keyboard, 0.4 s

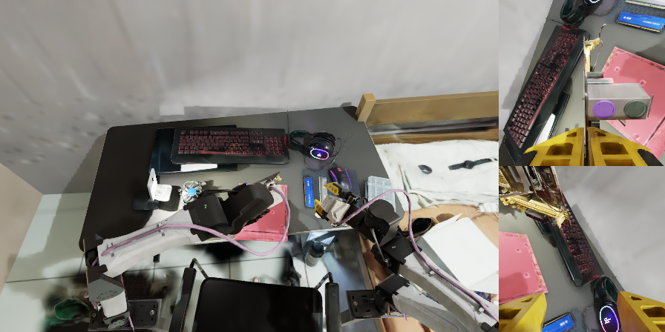R 200 740 393, -66 17 73, 46 -68 58, 49. L -3 690 372, 28 63 72, 45 57 -68, 2. Camera 972, -2 83 56, 100 3 0

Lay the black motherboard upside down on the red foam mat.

L> d6 f55 s6 i9 e2 j10 x2
